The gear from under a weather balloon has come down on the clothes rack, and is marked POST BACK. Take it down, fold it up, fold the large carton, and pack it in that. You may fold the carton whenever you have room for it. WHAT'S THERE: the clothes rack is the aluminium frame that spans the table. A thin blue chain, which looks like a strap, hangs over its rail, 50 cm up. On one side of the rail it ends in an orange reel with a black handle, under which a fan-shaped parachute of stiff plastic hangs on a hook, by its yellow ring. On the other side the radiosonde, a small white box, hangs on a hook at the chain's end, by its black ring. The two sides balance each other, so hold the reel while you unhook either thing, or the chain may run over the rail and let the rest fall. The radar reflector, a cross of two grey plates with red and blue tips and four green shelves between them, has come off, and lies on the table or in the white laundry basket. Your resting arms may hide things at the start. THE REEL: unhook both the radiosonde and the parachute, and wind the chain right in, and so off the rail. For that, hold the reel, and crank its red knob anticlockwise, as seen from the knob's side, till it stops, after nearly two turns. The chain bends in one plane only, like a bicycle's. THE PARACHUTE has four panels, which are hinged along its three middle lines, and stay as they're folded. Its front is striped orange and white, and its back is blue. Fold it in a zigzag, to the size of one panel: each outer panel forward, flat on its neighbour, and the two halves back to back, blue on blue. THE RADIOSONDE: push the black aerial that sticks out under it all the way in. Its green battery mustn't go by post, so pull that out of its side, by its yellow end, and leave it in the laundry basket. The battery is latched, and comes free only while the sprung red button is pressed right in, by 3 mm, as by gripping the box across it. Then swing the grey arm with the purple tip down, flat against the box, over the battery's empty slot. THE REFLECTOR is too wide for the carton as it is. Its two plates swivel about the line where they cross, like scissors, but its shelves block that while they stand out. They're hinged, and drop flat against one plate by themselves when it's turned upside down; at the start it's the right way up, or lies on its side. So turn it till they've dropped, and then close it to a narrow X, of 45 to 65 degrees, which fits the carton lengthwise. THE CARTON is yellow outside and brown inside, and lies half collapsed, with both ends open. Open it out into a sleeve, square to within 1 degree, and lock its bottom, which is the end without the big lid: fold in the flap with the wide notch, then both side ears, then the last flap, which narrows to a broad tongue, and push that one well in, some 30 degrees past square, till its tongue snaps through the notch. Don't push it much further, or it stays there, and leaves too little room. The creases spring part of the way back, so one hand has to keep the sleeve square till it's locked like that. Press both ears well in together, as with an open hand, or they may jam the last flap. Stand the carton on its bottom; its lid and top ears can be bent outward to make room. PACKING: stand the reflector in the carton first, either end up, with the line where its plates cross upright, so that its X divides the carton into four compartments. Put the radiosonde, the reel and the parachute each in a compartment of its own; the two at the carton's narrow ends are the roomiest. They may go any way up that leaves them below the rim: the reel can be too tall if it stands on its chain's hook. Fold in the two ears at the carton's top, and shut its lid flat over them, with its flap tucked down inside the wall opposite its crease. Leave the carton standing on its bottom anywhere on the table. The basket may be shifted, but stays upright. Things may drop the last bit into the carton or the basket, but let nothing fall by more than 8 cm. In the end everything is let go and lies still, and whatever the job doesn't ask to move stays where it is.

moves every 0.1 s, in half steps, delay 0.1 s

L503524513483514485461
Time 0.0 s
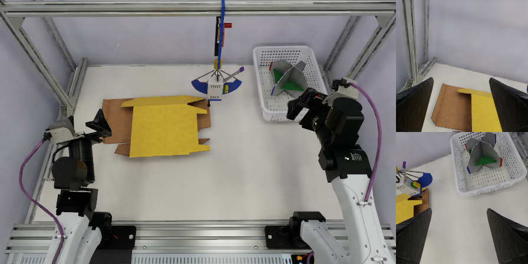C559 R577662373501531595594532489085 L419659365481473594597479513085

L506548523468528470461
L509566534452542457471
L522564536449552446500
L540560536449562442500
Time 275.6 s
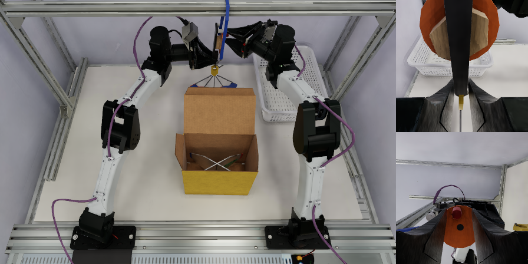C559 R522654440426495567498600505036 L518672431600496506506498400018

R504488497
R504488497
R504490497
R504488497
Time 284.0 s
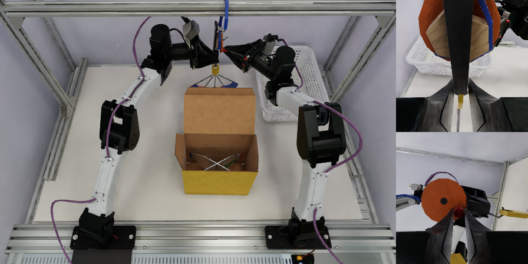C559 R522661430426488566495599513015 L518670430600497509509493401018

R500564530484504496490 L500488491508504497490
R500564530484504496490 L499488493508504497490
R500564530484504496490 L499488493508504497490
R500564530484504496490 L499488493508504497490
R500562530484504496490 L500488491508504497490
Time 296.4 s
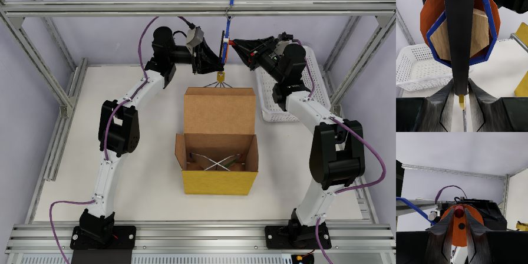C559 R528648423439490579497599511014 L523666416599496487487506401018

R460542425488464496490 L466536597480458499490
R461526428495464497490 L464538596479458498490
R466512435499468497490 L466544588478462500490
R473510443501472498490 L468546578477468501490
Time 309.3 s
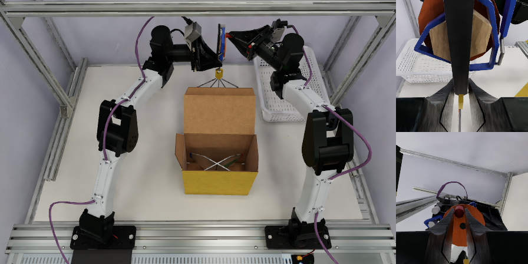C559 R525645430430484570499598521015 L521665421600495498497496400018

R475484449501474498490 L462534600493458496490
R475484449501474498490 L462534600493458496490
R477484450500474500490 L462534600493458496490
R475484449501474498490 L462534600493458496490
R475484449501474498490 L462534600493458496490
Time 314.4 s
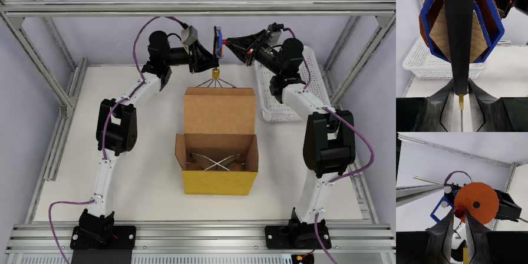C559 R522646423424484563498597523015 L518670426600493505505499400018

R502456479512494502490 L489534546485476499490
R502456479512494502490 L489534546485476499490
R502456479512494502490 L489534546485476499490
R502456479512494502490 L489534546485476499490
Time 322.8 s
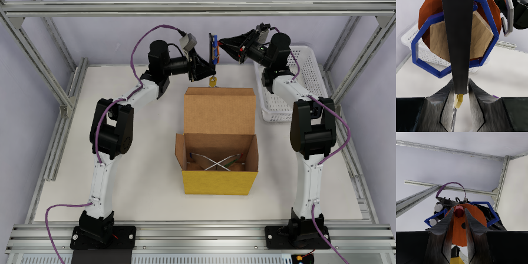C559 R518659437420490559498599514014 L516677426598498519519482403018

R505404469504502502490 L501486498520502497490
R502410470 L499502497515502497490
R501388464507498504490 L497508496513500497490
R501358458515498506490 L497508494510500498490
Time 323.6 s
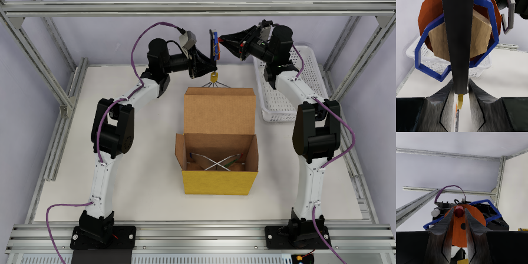C559 R518655436421497562502600507014 L517675426598494518517491402018

R508362446528500510490 L497514501
R509366448528500512490 L497514501
R509378444528500512490 L497514505
R510388438528500512490 L497516510
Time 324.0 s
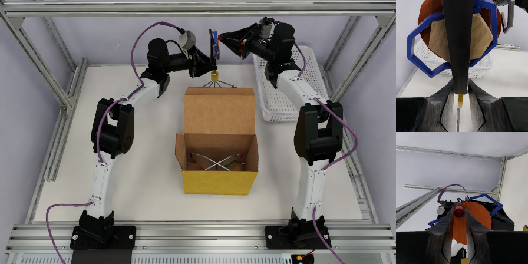C559 R518652434421497562502600509014 L517674426598493517517493402018

R512392425529498513490 L497514514
R512396416530496511490 L495510522
R508408410530494511490 L491512531
R504424405528490510490 L487514538493492501490
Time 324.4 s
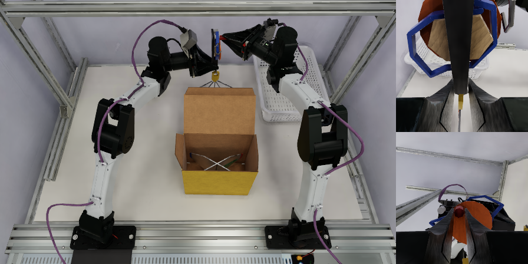C559 R520649431425493566502599512014 L518672424599493512512495401018

R500442408525486508490 L484512544493490501490
R497452415523484507490 L482504543496488500490
R494454429520484508490 L482504540496488500490
R492458433519484507490 L481502537496488500490
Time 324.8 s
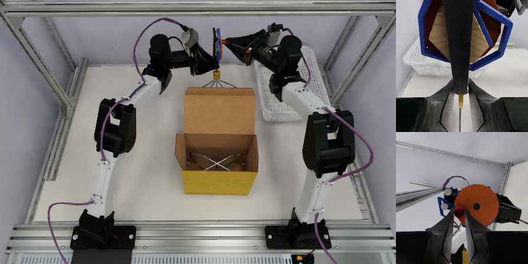C559 R522648425426488566501598518014 L519672426599494511510494401018

R491460435517484507490 L481500537496488498490
R491462435515484506490 L481498537498488499490
R492462437515484506490 L480498535498488499490
R492460437515484506490 L481496533498488499490
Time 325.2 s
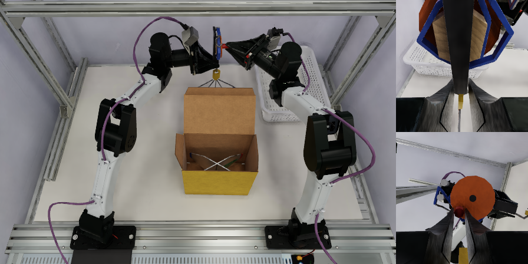C559 R522650423426486566500598520014 L519672426599494511510494401018

R491462439518484505490 L481496533498488499490
R489464438516484504490 L480496535498488499490
R490458441516484504490 L480496535499488497490
R489454443516484504490 L480500535499486497490
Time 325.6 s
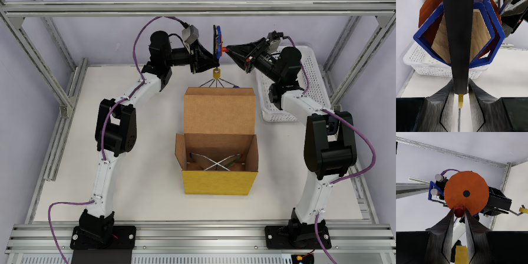C559 R523652422426485566500598522014 L519671426599495510510493401018

R488452444513482505490 L478502534499486497490
R488452444513482505490 L477502535499486497490
R488452444512482504490 L477502535499486497490
R488452444512482504490 L477502535499486497490
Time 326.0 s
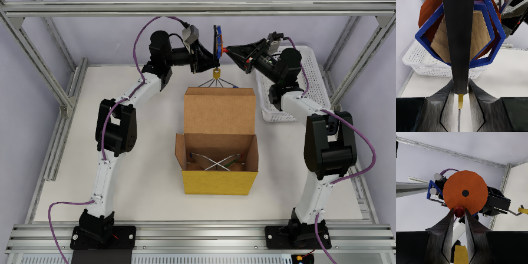C559 R523652421427484566500597523014 L519671426599495510509493401018

R488452444512482504490 L477502535499486497490
R488452444512482504490 L477502535499486497490
R488452444512482504490 L480502535499486497490
R488466440512482504490 L479494536499486497490
R489480434512482504490 L479488536499486497490
R488492433510482503490 L477480535499486497490
R487498435508480502490 L477472535499484497490
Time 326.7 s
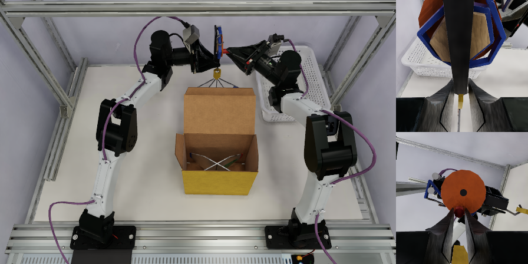C559 R523654421428484567499597523014 L519671426600495508508493401018

R484502440506478501490 L474464536499482497490
R482510443504476500490 L472456537502480496490
R479522449500476500490 L470452536502478496490
R477532454496474498490 L470448536505478496490
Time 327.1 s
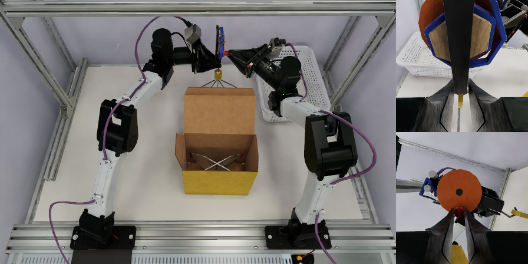C559 R524655420430480569499596526014 L520670425600496506505490401018

R476534456495474497490 L469446538505476494490
R476538460495472497490 L467440537508476493490
R474544464493472496490 L468436535508476493490
R473548466491472495490 L469432534510476494490
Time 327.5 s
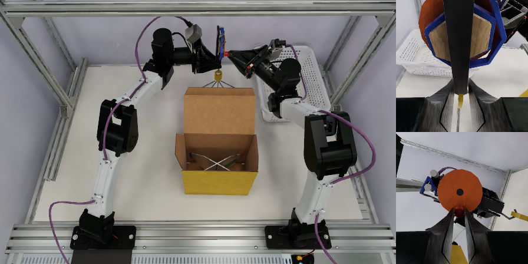C559 R525656420430479569498596528014 L520671424600497505505488401018

R474546464489474494490 L469430534510476494490
R475544467489474494490 L470426532513476493490
R474544468489474494490 L471422530514476491490
R474546471489474494490 L470420527515476492490
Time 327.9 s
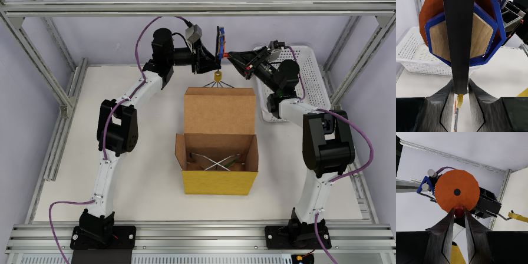C559 R524658421430479569497596527014 L520672424600498506505486401018

R473544470489474494490 L470420527515476492490
R474540468489474494490 L472420528516476490490
R475536467490474493490 L472418528518476491490
R473534466490474493490 L472416528518476491490
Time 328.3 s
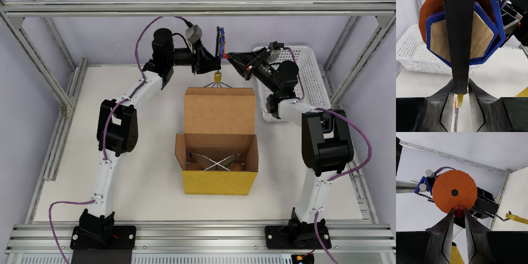C559 R524659421430479569497596526014 L520672424600499506506485401018

R473534466490474493490 L472416528518476491490
R473534466490474493490 L472416528518476491490
R473534466490474493490 L472416528518476491490
R473534466490474493490 L472416528518476491490
R473534466490474493490 L473418526518476491490
R472544476490474493490 L473416522518476491490
R471552487490474493490 L474416516518476491490
R470560498490474493490 L474416511518478491490
R471566508486476493490 L478416504518480491490
R473560513486478493490 L482416495521482490490
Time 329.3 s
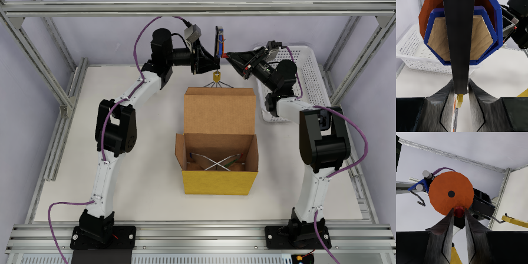C559 R523661424429479567496596527014 L519672425600499509509483402018

R474554520483480493490 L487416486522486491490
R477546527481482493490 L490416477525490491490
R480538530481484493490 L495416470527496491490
R484538521481488493490 L498420470527500491490
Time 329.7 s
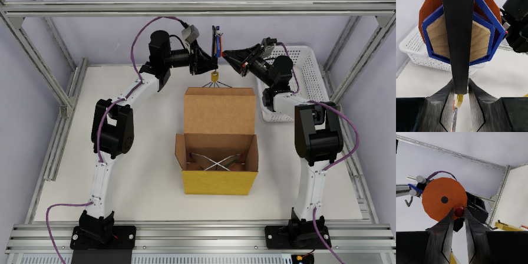C559 R521663428425480563496596526015 L517672425598500517517481403018

R487532520482490495490 L501428467525504491490
R493532521482494495490 L506434458524508492490
R496528525482496495490 L511436454524510492490
R498522521484498496490 L512434450523514494490
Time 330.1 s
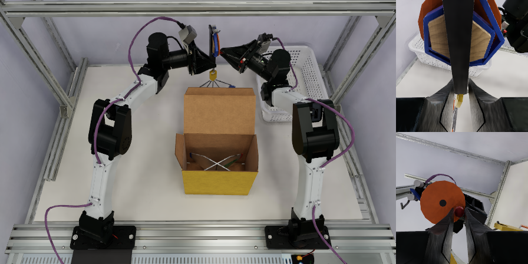C559 R519663431422482560496597523015 L515673427597499524524483404018

R502516522486502497490 L517434446523518494490
R506512523488504498490 L519436442523520494490
R507510526488504498490 L521442439523520494490
R509508527489504499490 L521444437522522496490
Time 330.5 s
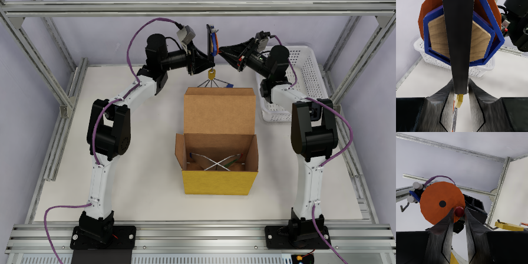C559 R517663432420485558497598520015 L514672428596498528527484405018

R511508526489506499490 L525444434520524497490
R514508525488508501490 L529442432520528497490
R515508523490510502490 L530444430520528497490
R518508523493510501490 L530444430520530497490
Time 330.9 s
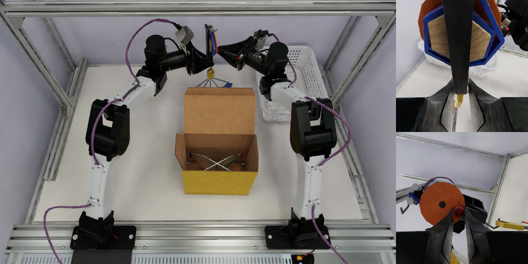C559 R516663433419487557497598518015 L513672429595498530530484406018

R516508522493510501490 L530444430520530497490
R518506523495510502490 L531442428520530497490
R518506523495510502490 L530442430520530497490
R518506523495510502490 L530442430520530497490
R518506523495510502490 L531442428520530497490
R518506521495510502490 L531444428520530497490
R519502512495510502490 L529452436520530497490
R520496506495510502490 L529458445520530497490
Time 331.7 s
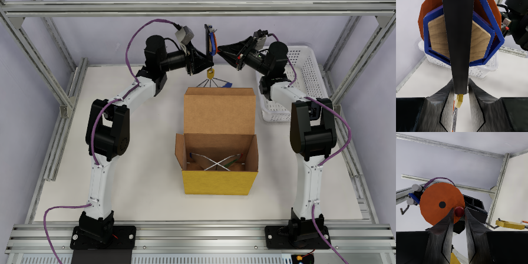C559 R516663433419488557497598517015 L513673429595498531530484406018

R521492499495510502490 L528462449520530497490
R521492499495510502490 L528462449520530497490
R521490495495510502490 L527466453520530497490
R522486491495510502490 L527470457520530497490
R522482489495510502490 L526474464520530497490
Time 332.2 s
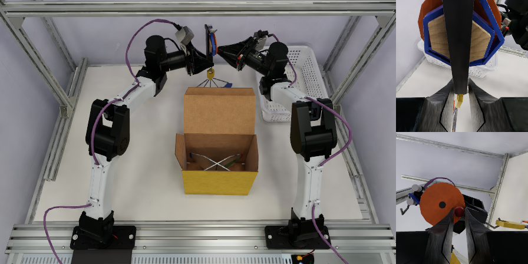C559 R516663432419488558497599517015 L513673429595498530529484406018

R523480487495508502490 L525478470520528497490
R522478484495506502490 L524484476520526497490
R519484485495504502490 L522488475517524498490
R516486486495502502490 L520490474515522497490
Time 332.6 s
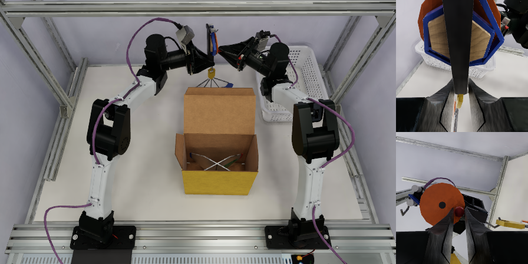C559 R517662432421488560498599517015 L514672428596497526526486404018

R515484485 L517488475514520498490
R515482485 L517486475514518498490
R515482485 L517486475514518498490
R514482487 L517486475514518498490
R514482487 L517488475514518498490
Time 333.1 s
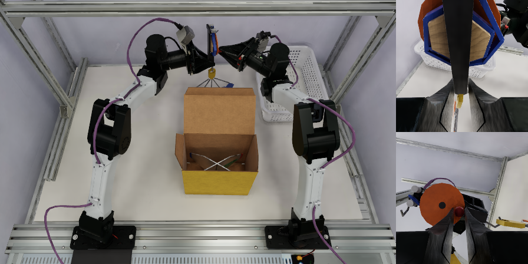C559 R518662432421489561498599516015 L514672428597496525525487404018

R514484487 L517486475514518498490
R513484489 L516488477513518497490
R513484484499500502526 L516488477514518498490
R513484480499500502526 L516488477513516497490
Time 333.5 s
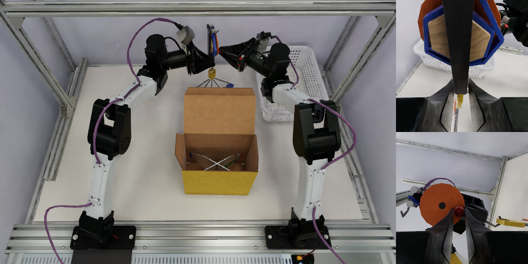C559 R518662431422490561499599515015 L514672428597496525524487404018

R524486467495500502524 L516488479513516497490
R520474445495492502500 L521492477510516498490
R510460429496486503500 L528496472507518499490
R499446423501482503500 L532498469507518499490
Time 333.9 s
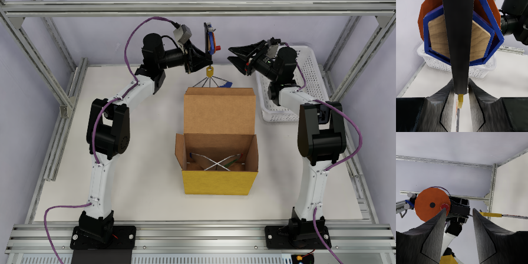C559 R527668433428495569501600508039 L512670429597495525524490404018

R497448428503480504500 L532500469506518501490
R492460433500478504500 L532502469506518501490
R487470439498476504500 L532504469504518500490
R483474442498476504500 L532504469504518500490
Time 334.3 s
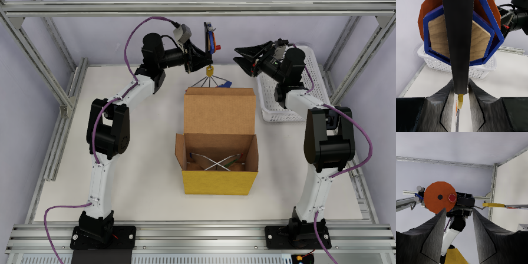C559 R531664428429496570501600507039 L512670429597494525524490403018

R481472441498476504500 L532504469504518500490
R479466440500476504500 L532504469504518500490
R479464440500476504500 L532504469504518500490
R476462442502476505500 L530504473504516500490
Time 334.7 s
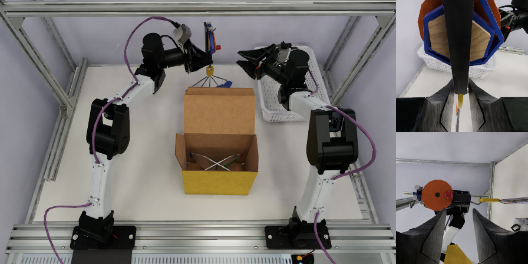C559 R534666427429499570502600503039 L513669428597494523523491403018

R473464448502476505500 L524506481502512501490
R469466450503476504500 L521512486499508502490
R468466454503476504500 L514516494497504501490
R466466453504478505500 L511518497
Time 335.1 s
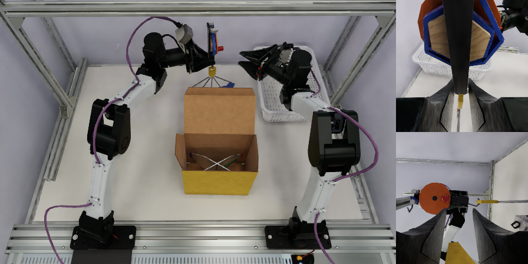C559 R535666426429500570502600502039 L515668426598493518518494402018

R468464454506478505500 L510520498
R468462454506478505500 L510520498
R468460457506478505500 L510522498495502502490
R467458456506478505500 L510522498495502502490
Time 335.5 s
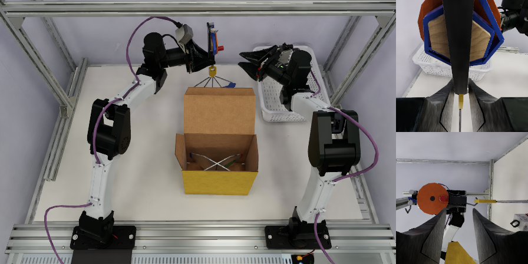C559 R535666425428500570502600501039 L515667426598492518518495402018

R467460456506478505500 L510522498494502503490
R467460456506478505500 L510522498495502502490
R468458457506478505500 L510522498495502502490
R468460457506478505500 L510522498495502502490
